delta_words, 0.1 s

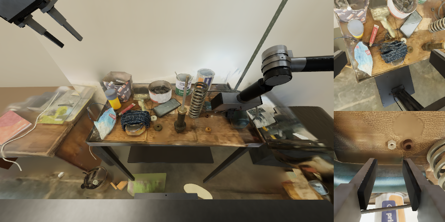R 262 417 379, -5 90 43, -100 -4 -3, 23. L -292 106 379, 35 89 29, 93 -29 -24, 82. Base. Head 0 48. Camera 496, 0 74 67, 100 0 0

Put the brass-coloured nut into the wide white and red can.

R left 1 down 37 near 5 tipaway 1 cw 1 tipright 3 close 1 L right 0 tipaway 0 open 1 B500500500
